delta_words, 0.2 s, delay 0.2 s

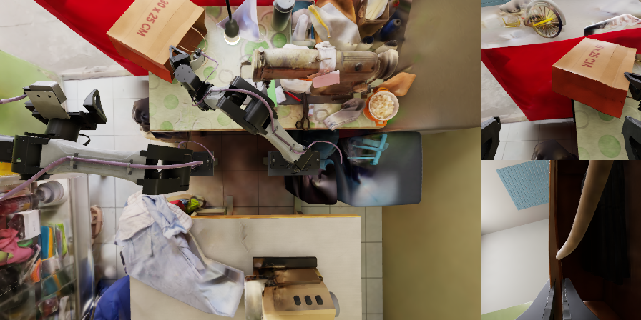R -250 721 399, -50 12 86, -13 97 -21, 4. L -419 500 165, -5 39 92, 99 12 0, 88. Camera 881, 0 100 -1, 100 0 0

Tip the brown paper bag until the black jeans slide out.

R right 1 up 29 away 18 tipaway 7 cw 12 tipleft 13 close 4 L right 0 tipaway 0 open 1
